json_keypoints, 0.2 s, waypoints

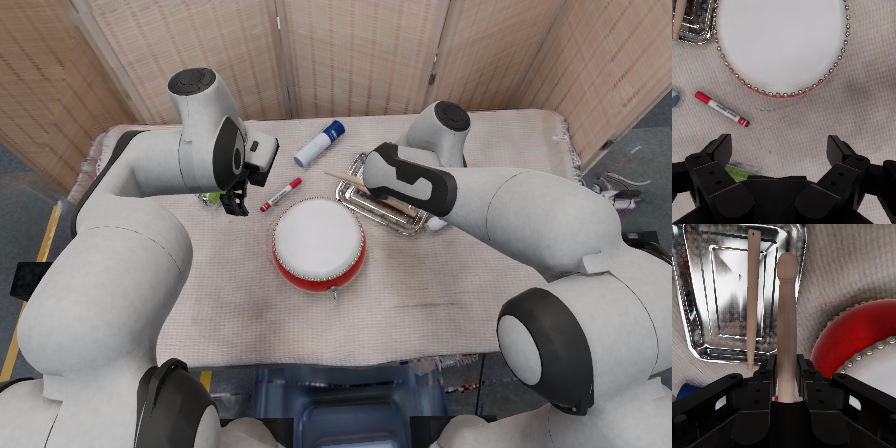R 576 -66 167, 12 29 -95, -92 39 0, 16. L 502 222 272, -2 -7 -100, -96 27 0, 85. Camera 71 39 1059, 42 0 -91, -1 -100 -1
{"right": {"points": [562.1, -100.9, 281.0, 593.2, -73.4, 166.9, 559.6, -59.3, 167.0]}, "left": {"points": [504.6, 229.8, 392.2, 451.9, 235.7, 272.4, 552.8, 207.7, 272.5]}}

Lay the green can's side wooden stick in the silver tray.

{"right": {"points": [573.6, -110.5, 272.7, 597.6, -81.0, 158.4, 579.2, -73.0, 158.4]}, "left": {"points": [504.6, 229.8, 392.2, 451.8, 235.8, 272.4, 552.9, 207.6, 272.5]}}
